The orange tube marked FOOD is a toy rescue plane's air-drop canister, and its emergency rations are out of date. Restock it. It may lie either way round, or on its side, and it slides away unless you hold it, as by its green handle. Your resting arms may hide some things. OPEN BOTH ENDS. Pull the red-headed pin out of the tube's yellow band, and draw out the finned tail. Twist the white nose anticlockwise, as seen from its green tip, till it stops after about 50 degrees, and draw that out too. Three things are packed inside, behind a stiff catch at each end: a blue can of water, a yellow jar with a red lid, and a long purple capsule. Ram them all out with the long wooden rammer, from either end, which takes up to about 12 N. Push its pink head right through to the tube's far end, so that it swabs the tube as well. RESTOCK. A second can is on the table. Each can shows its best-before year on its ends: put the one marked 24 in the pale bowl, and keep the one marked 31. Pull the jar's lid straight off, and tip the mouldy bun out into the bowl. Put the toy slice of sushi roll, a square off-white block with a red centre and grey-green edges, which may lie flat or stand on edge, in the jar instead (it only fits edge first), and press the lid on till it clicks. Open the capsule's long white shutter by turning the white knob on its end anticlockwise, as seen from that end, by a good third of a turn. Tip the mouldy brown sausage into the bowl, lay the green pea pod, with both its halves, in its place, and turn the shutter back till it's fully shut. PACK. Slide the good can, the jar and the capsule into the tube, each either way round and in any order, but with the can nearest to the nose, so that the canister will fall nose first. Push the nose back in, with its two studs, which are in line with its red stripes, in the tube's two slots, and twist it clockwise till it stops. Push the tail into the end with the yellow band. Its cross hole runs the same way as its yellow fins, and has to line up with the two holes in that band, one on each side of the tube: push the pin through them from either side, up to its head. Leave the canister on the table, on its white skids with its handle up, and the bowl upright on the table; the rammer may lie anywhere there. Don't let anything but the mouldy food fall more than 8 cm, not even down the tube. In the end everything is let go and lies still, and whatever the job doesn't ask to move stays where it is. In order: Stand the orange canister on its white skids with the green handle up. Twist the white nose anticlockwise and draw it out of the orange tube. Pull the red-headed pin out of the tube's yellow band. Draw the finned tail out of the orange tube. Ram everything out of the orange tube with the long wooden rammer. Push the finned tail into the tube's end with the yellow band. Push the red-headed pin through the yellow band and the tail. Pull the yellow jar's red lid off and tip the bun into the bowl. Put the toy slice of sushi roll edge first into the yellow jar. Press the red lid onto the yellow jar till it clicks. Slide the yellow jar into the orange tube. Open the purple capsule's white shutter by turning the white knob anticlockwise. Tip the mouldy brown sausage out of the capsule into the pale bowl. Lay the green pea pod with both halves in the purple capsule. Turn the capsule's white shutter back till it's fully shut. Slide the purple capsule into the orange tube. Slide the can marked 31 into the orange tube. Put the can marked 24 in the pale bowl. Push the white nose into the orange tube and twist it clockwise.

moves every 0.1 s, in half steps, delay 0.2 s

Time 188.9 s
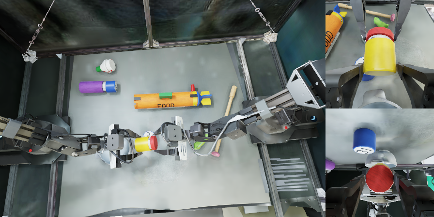C571 R490681277414550492509500400052 L477685276586550510489501599052

R522488504 L497502497
R518490504 L497502497
R519492502 L497502497
R521492503
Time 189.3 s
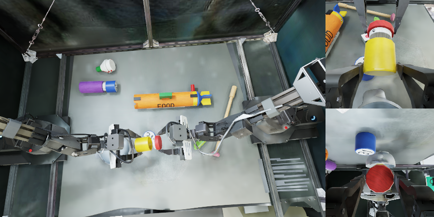C571 R493680277414550492509500400052 L477685276586550510489501599052

R517492501 L497502497
R513496501 L497502497
R508496502
R506498501 L497502497
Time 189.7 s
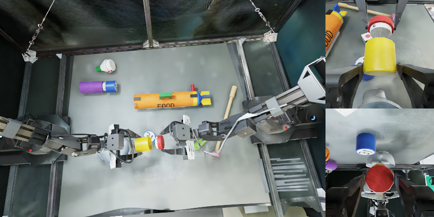C571 R495679277414550492509500400052 L477685276586550510489501599052

R505496503 L497502497
R505496503
R505496503
R505496503
R505496503
R505496503
R504498502
hold
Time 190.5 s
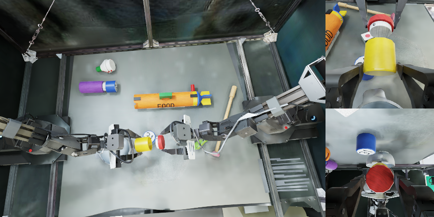C571 R496679277414550492509500400052 L477686276586551509489501599052

hold
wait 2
R507500499498498499490 L496494500501504503490
R512498499496498498490 L492488503505506504490
R522502495492496490490 L481474507508514506490
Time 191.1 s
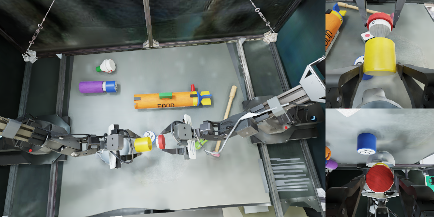C571 R496679277413549492510500400052 L477685276586551508490501599052

R529504494488496483490 L474464514512518508490
R538504489483494475490 L461452517515526509490
R546508486479492468490 L452448517517530510490
R548512483480492462490 L449450516517534510490
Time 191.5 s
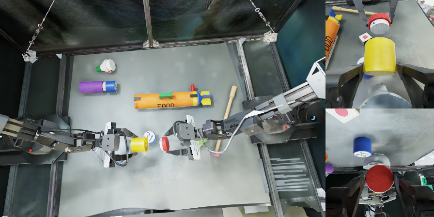C571 R501678275418556485514493401052 L472679276584554502503492600052

R547514480484490459490 L446458512515536509490
R540512475487490457490 L445470514515536509490
R533508471489492457490 L445478514518538508490
R528510473496492456490 L448490513513536510490
